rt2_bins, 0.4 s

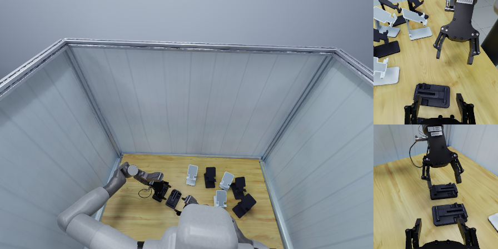R 269 80 132, 43 75 -50, 87 -49 0, 69. L 336 166 137, -20 -76 -62, -97 26 0, 70. Camera -59 59 1178, 68 1 -73, 4 -100 3

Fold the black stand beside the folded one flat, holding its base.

1 128 128 128 128 128 128 0 128 128 128 128 128 128 1
